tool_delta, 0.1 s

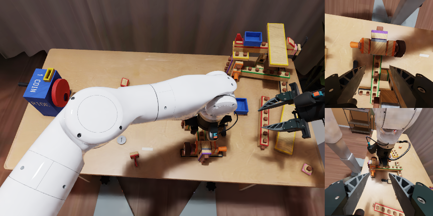R 288 558 264, -71 70 7, 1 -9 100, 49. L 148 725 291, 2 100 -2, -100 2 -9, 58. Camera 829, 0 88 47, 100 0 0

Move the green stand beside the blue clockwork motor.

R501501499500499500501 L502498508499499504501
